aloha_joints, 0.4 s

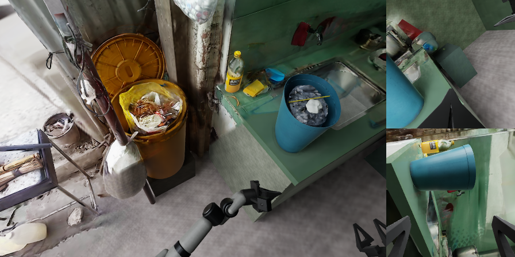R joints 42 50 65 -81 -10 -80 -9, 297 -531 139, 93 34 10, -5 -15 99, 89. L joints -5 8 -46 -110 -19 -4 -40, 422 -253 149, 8 -100 -4, -83 -4 -56, 0. Torso joints 709. Base. Camera 166 66 991, 55 -2 -83, -6 -100 -1
[-0.093, 0.136, -0.799, -1.923, -0.338, -0.070, -0.705, 0.00, 0.738, 0.873, 1.142, -1.407, -0.183, -1.397, -0.162, 0.99, 0.709, 0.000, 0.000, 0.000]

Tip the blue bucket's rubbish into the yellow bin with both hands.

[-0.093, 0.136, -0.799, -1.923, -0.338, -0.070, -0.705, 0.00, 0.738, 0.873, 1.142, -1.407, -0.183, -1.397, -0.162, 0.98, 0.709, 0.017, -0.011, 0.013]
